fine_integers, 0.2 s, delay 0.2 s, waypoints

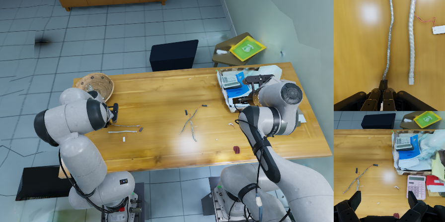R 351 -356 396, 48 1 -88, 1 -100 -1, 89. L 467 404 23, 1 1 -100, -100 5 -1, 4. Camera -130 39 1227, 48 -2 -88, -7 -100 -2
35145,-35631,39598,-30372,-56,-7743,8920,46744,40433,2317,-21536,22699,-64,399

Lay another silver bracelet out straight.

35143,-35634,39599,-30372,-55,-7743,8920,47221,40404,1780,-21577,22828,83,0
